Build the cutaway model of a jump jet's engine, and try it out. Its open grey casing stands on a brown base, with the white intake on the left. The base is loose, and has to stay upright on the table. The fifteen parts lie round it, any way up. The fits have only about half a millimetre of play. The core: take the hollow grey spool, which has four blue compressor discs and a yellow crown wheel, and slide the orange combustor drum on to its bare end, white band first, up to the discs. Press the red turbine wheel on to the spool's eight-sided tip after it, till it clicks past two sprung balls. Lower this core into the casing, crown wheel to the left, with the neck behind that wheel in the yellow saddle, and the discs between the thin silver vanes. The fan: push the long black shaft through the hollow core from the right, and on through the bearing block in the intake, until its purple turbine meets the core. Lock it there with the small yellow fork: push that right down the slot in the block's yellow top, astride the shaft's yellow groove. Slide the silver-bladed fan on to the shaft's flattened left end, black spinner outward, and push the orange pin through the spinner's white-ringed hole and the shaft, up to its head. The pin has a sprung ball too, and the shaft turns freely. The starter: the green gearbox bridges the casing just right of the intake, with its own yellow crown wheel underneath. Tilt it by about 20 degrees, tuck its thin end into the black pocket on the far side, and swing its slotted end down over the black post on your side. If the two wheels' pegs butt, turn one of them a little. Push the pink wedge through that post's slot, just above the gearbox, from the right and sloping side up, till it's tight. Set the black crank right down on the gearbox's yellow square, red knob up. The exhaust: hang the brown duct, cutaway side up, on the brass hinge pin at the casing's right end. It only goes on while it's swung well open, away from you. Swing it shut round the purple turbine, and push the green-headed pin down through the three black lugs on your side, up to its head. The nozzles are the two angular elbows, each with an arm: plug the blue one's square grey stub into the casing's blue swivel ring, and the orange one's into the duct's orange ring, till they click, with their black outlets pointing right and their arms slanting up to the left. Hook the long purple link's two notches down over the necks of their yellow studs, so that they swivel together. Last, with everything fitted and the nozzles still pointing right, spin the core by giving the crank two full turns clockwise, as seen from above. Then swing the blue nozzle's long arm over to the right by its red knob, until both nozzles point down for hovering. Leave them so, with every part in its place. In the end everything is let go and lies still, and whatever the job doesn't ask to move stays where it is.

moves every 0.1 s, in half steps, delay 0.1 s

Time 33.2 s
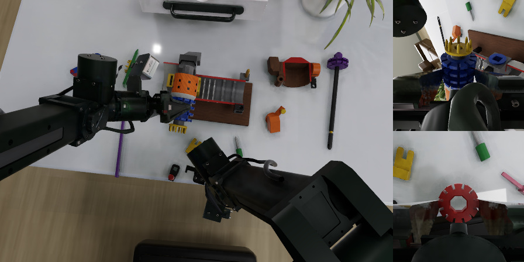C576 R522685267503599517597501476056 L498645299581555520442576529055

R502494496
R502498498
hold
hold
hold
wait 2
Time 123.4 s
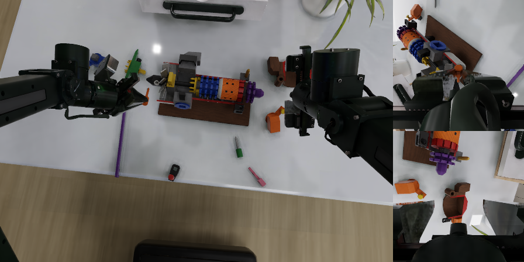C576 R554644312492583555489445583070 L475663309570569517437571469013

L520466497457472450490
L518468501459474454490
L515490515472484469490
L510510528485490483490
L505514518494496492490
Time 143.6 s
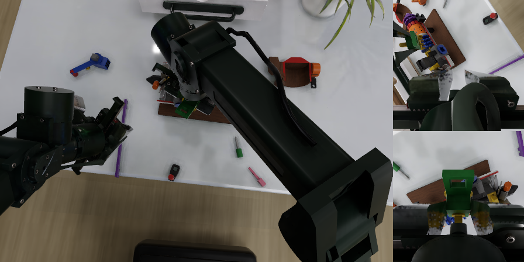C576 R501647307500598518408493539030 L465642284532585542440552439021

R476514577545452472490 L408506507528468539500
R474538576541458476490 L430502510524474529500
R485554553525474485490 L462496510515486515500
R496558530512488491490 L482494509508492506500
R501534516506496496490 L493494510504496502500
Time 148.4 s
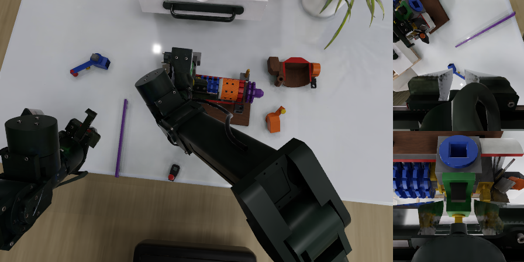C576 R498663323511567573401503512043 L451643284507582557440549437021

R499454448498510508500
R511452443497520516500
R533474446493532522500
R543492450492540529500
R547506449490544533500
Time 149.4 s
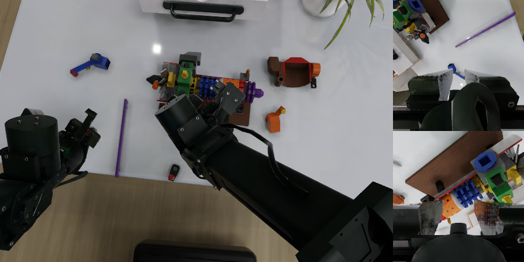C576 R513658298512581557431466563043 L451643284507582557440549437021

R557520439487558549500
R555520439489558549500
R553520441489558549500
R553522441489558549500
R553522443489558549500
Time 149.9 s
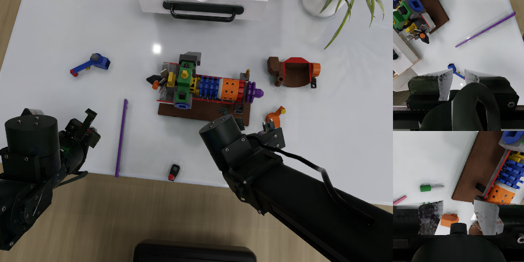C576 R527663283502590544483457588043 L451643284507582557440549437021

R553524443489558551500
R551524443489558551500
R551526443489558549500
R549526445491556549500
R549528445491556549500
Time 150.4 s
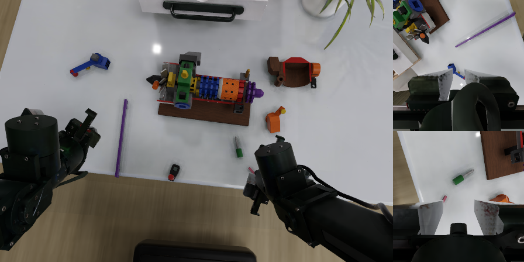C576 R542670268486592538540470587043 L451643284507582557440549437021

R547532445491556551500
R547538447491556551500
R532548466492542538500
R515552485498528528500
R500542502503514516500
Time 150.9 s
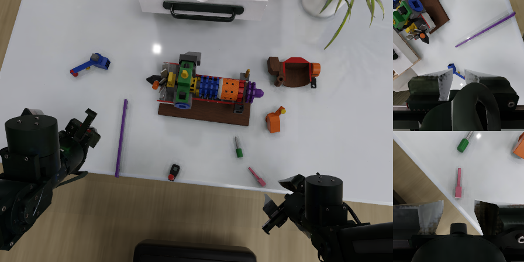C576 R552682258472588539576496565043 L451643284507582557440549437021

R492530508502504506500
R493512510
R496504502
R500500494
R500500492
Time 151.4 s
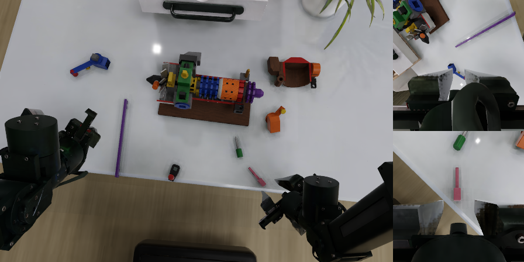C576 R552685259470586541578497563043 L451643284507582557440549437021

R500500492
R500500492
R500500494
R498500496
R498502496
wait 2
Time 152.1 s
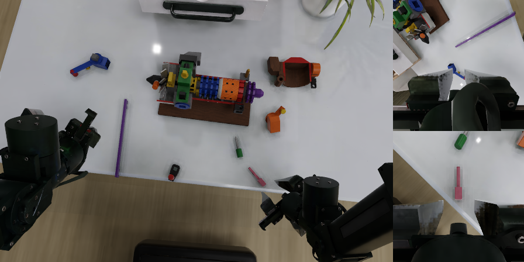C576 R552685259470587540577497563043 L451643284507582557440549437021

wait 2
R496512506500500500492
R491524513502500500492
R489530519
R489530523
R493524520
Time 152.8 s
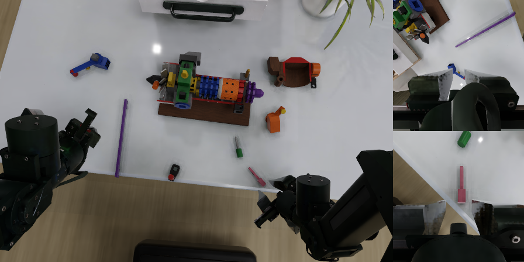C576 R549691261469587539577498564036 L451643284507582557440549437021

R495518514
R500510508
R502504504
R502500504
R502500504
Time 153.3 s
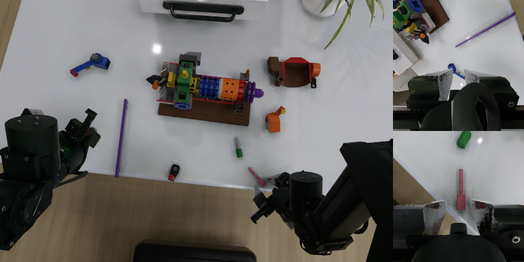C576 R548693262469586540577498564036 L451643284507582557440549437021

R502500502
hold
R502500502500502500464
R502500502500502500464
R502500500500500500479
R502500500500500500489
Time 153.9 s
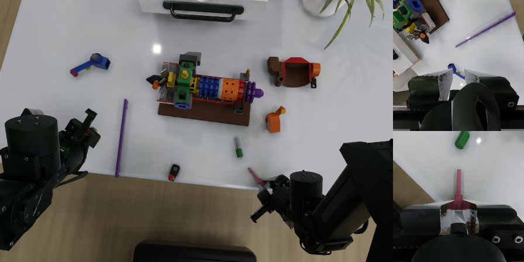C576 R548693263470586541578497563012 L451643284507582557440549437021

R500500500500500500489
R500500500500500500489
R500486500
R500470500
R500460500
R500460496
R500468494
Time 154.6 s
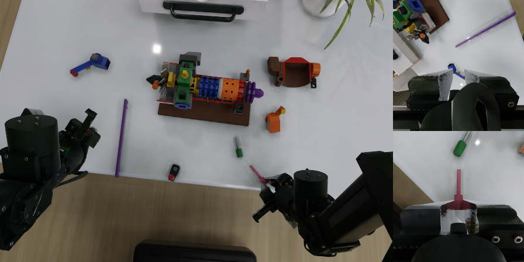C576 R549686263470586542578497563012 L451643284507582557440549437021

R500478494
R498490496
R498496496
hold
hold
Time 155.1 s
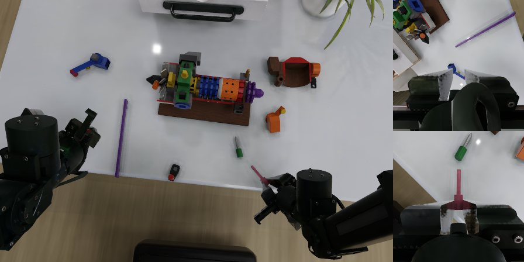C576 R549683262470586541578497563012 L451643284507582557440549437021

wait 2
R481486525500488500490
R465472550498476500490
R444456575498462502490
R432452578494454502490
R432452574492452502490
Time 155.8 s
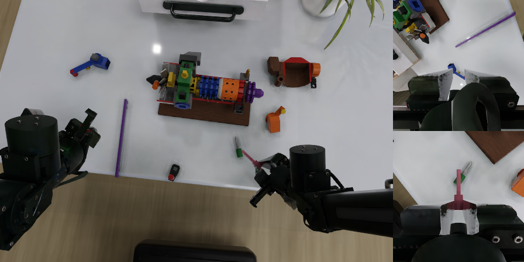C576 R539676277462586535565497576012 L451643284507582557440549437021

R436454568492454502490
R441458559492458500490
R443462557494460500490
R447464555494462500490
R451464553494462502490
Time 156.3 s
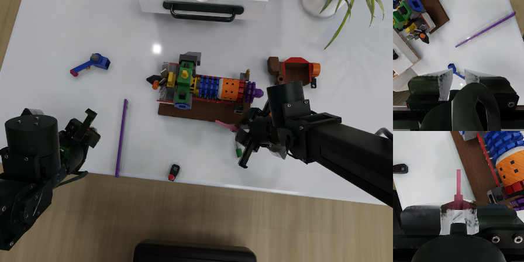C576 R525665296453586519537500593012 L451643284507582557440549437021

R454466547494466502490
R458468544496468502490
R462478538496472500490
R464486536496474500490
R469508524496482500490
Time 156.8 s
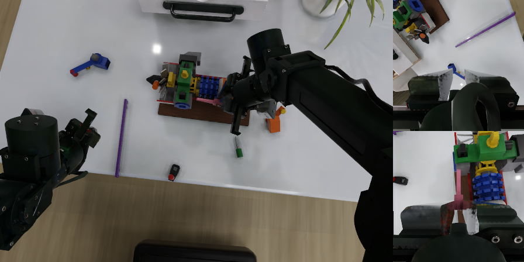C576 R515658308450586507516502599012 L451643284507582557440549437021

R475526513496490502490
R484522505
R492508504
R496498504
R496498504
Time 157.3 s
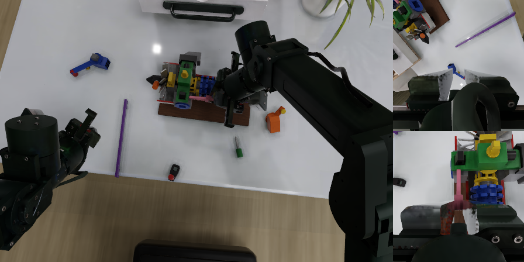C576 R512661310450586503512504599012 L451643284507582557440549437021

R496500504
R496500502
hold
hold
hold
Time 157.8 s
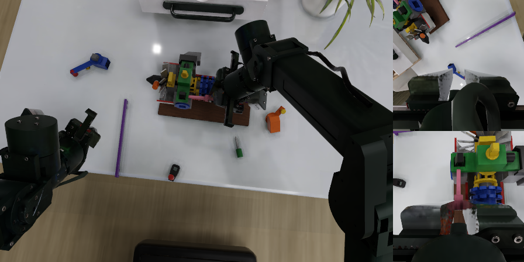C576 R512661310449586502511504599012 L451643284507582557440549437021

hold
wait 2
R500500504
R500502506
hold
R500502500
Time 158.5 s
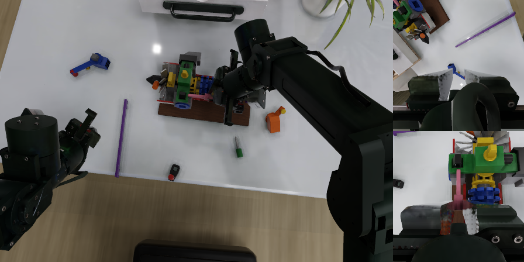C576 R512661311449586503511503599012 L451643284507582557440549437021

R494502500
R490502499
R486502497
R490500499
R488500501
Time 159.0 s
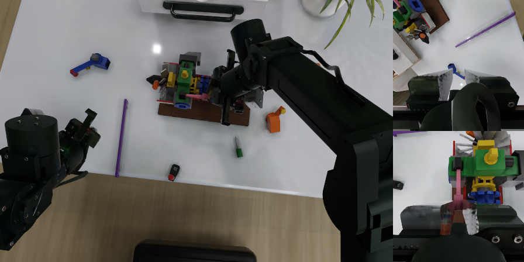C576 R510661311449586503511503599012 L451643284507582557440549437021

R482500501
R480500501
R476500503
R500500500500500500490
hold
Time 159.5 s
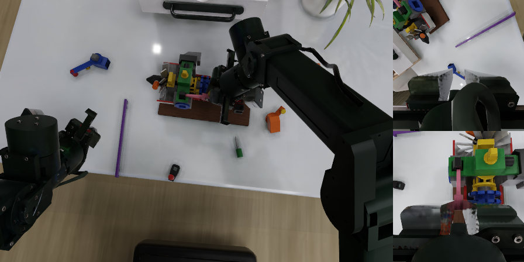C576 R510661311450587502512505599012 L451643284507582557440549437021

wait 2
R502500500
R506500500
R506502498502500502490
R508502496504498502490
R508500498
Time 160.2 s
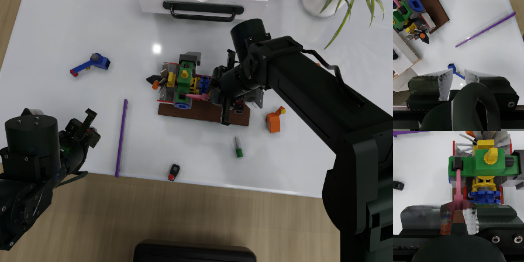C576 R510662311448585503511503599012 L451643284507582557440549437021

R508500498
R508500498
R508500498
R508500498
R508500498
R506500498
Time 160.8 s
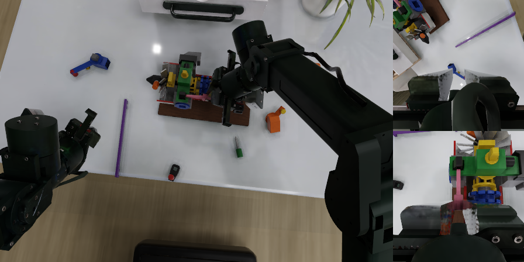C576 R511662311448585503510502599012 L451643284507582557440549437021

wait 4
R502500500
R504500500
R502500500
R496500500
R490500503
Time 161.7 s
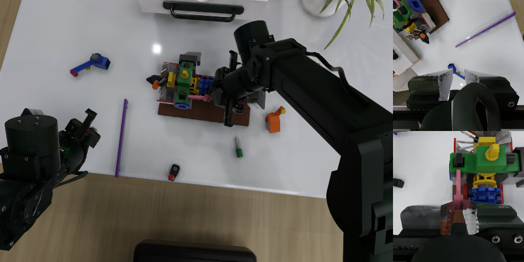C576 R511662310449586503510503599012 L451643284507582557440549437021

R484498503
R482500503
R482502501
R482504503
R484502503
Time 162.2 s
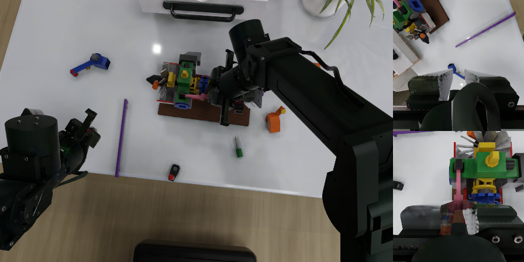C576 R509661311449586503510502599012 L451643284507582557440549437021

R482504501
R482504503
R484504503
R484502501
R482502503
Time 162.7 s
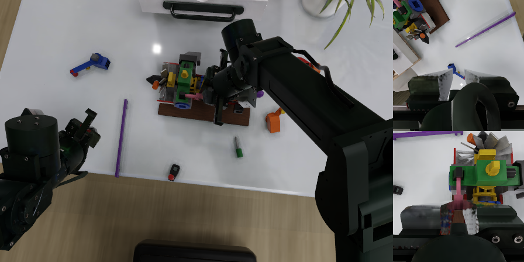C576 R506661311449586503510502600012 L451643284507582557440549437021

R484502501
R484504501
R484504501
R484504501
R484502503500500504490
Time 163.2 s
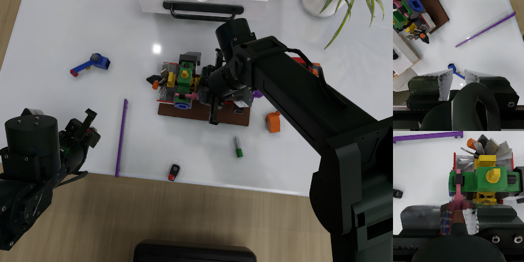C576 R503661311449586503510502599012 L451643284507582557440549437021

R486504503
R484504503
R482504503
R480504503502500504490
R482504503
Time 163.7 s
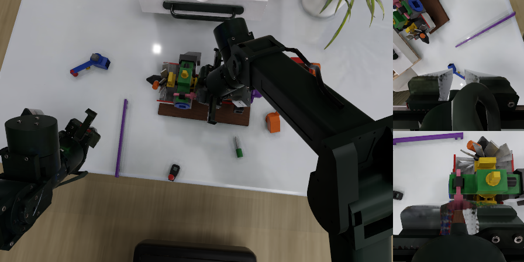C576 R503661312449586503510503599012 L451643284507582557440549437021

R500500500500500500490
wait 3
R498502500500500500514
R498502500500500500508
R498502498500500500505
hold
hold
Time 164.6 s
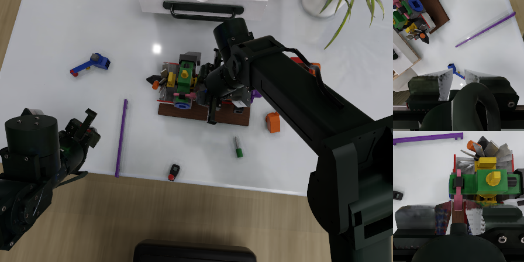C576 R503662311449586503510503599020 L451643284507582557440549437021

hold
R506500502
R514500499
R518500499
R516498501
R514496503
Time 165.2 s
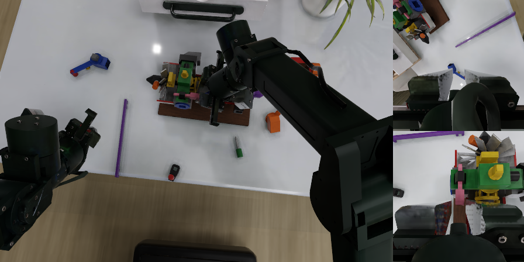C576 R505662311449586502511503599020 L451643284507582557440549437021

R514496501
R514496501
R508494502
R502494502
R500496502
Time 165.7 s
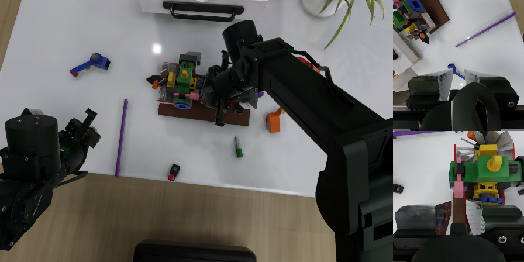C576 R507662311450586503511503599020 L451643284507582557440549437021

R500496500
R500496500
R500496502
R500496502
R500496502
hold
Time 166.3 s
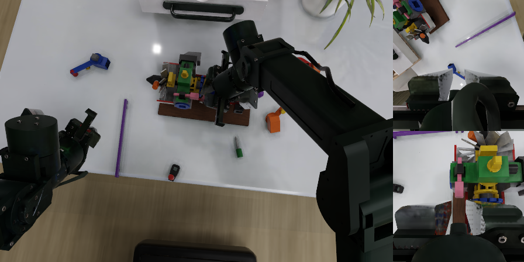C576 R507662311449586503510503599020 L451643284507582557440549437021

hold
R500500500500500500480
R500500500500500500480
R500500502500500500493
hold
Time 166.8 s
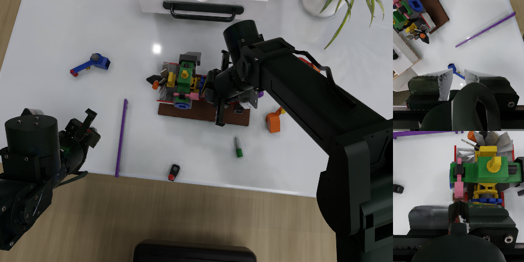C576 R507662311449586503510503599000 L451643284507582557440549437021

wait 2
R498502498
R494502498
R490502501
R488502499
R488504497
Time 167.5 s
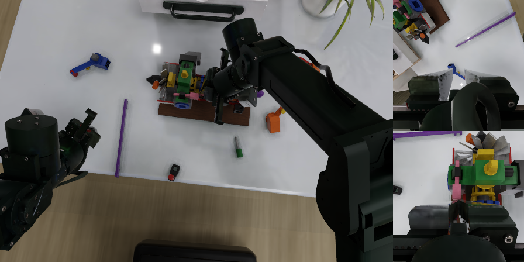C576 R506661312449586504510502599000 L451643284507582557440549437021

R486504499
R484502499
R482500497
R480500497
R480500497
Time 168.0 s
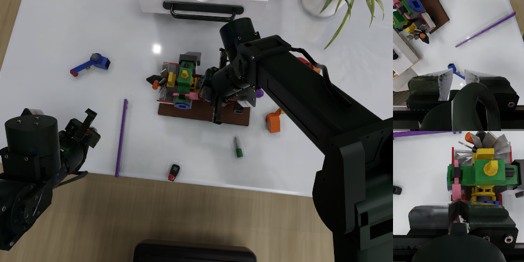C576 R506662312451587503511502599000 L451643284507582557440549437021

R480500497
R480498495
R480498495
R480498497500498506500
R482498497500496506500
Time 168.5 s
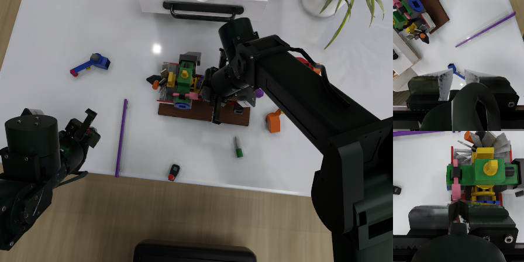C576 R506662312452587504512503599000 L451643284507582557440549437021

R482496497500496506500
R500500500500500500500
hold
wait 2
L514520497496516506524
L528538494493530512524
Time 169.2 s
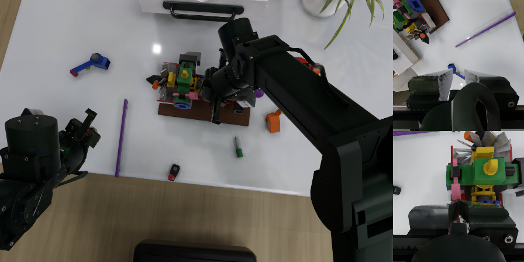C576 R506662312452588503512503599000 L452644284507582556438548438032

R516486497 L542554490489548519513
R536474496 L547562489489558523500
R578462496510500491500 L551566489489564525500
R620460499519504479500 L551566489487564525500
R647470506528506466500 L551568489487564525500
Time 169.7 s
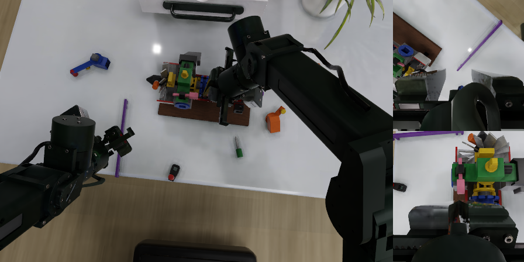C576 R515656310452588507511498599000 L463660281514590542410529467045

R651478510536506460500 L551568489487564525500
R651480508538506458500 L549570487487564525500
R651478510538506456500 L547570485487564525500
R653474512538506456500 L541566482485560525500
R653474508538506456500 L537562482485556525500
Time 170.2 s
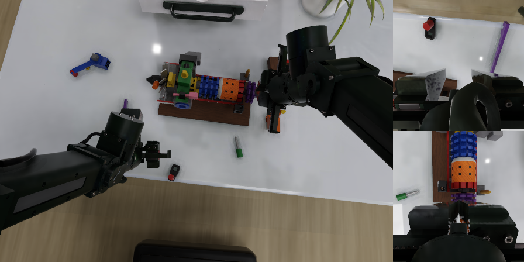C576 R544650310476591533510468594000 L476676279513596525401510514045

R645474506536508460500 L527548484489542519500
R635474507534506462500 L517536483491532515500
R609478508526506469500 L505520488494516508500
R588484505519506473500 L499510490496506504500
R556490503511504481500 L496506492
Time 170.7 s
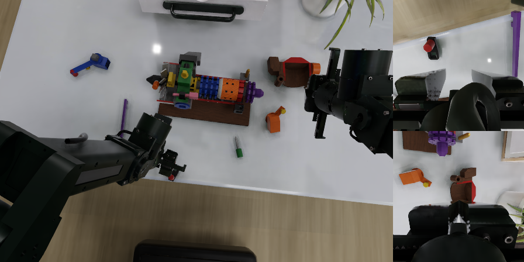C576 R567645311495584554503446584000 L481683277509598518406502535045

R540494500505506486500 L496506492
R528496498501506490500 L495506490
R528498496499506490500 L495506490
R528498496499506490500 L498504492
R528498496499506490500 L498502494
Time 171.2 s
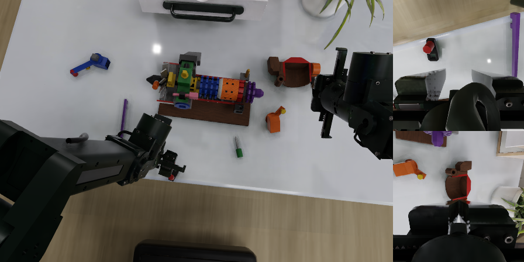C576 R569644311498583556501444583000 L480683277508598517406502535045

R522500497500504494500
R512500497
R506500498
hold
hold
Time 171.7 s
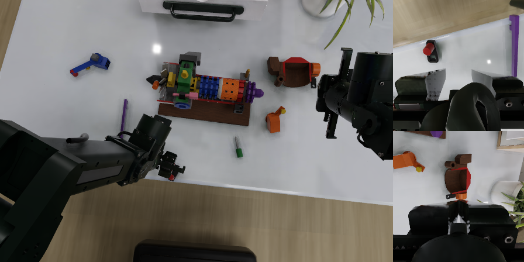C576 R571644311501583556501444583000 L480683276508598517406502535045

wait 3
L514500491
L525500483
L541504474
L547510473
L541526480
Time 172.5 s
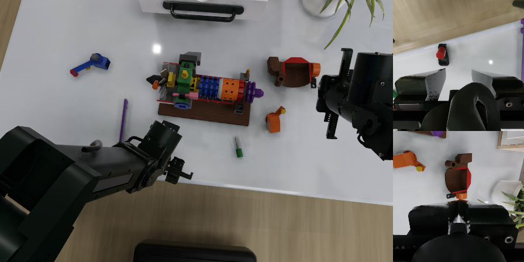C576 R572644311501583556501444583000 L487684271509598516407502537045

L533536488
L520538501
L512534507
L505526512
L503520510
